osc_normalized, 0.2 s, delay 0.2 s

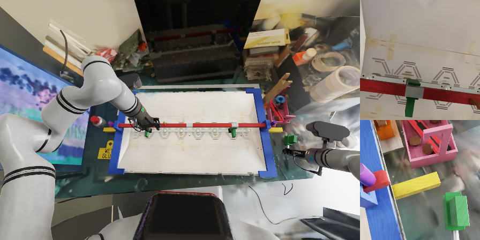R 243 -424 78, 22 -4 -98, -28 -96 -3, 19. L 321 147 183, -4 -9 -100, 14 -99 8, 36. Camera 146 -4 750, 35 6 -94, 2 -100 -6

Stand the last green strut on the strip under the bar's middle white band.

[0.083, 0.100, 0.211, 0.032, -0.194, 0.184, 1.00, -0.035, -0.272, 0.211, -0.104, -0.002, 0.168, -0.10]
